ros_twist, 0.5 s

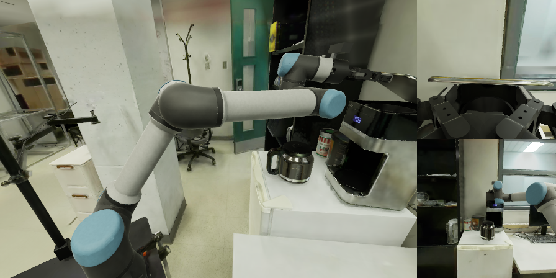R 878 -170 452, 75 -63 -21, -65 -76 0, 85. Camera 132 -419 527, 41 82 -39, 88 -47 -8

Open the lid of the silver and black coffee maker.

twist: {linear: {x: 0.023, y: -0.019, z: 0.044}, angular: {x: 0.00, y: 0.00, z: 0.00}}
gripper: {position: 0.085}
